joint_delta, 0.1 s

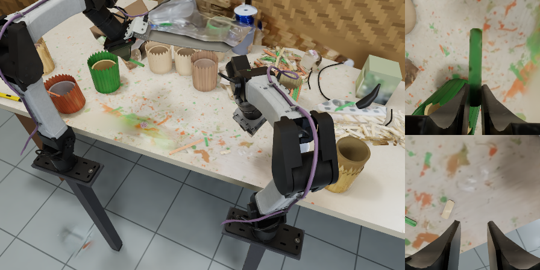R joints 34 76 58 -57 23 63, 235 -198 131, 42 -19 -89, -52 -85 -6, 23. L joints -7 90 88 -69 23 70, 330 234 212, 25 -43 -87, -96 -20 -18, 10. Camera -362 -270 852, 58 21 -79, 34 -94 0

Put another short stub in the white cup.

R571548504490571677501 L548486547474435462490
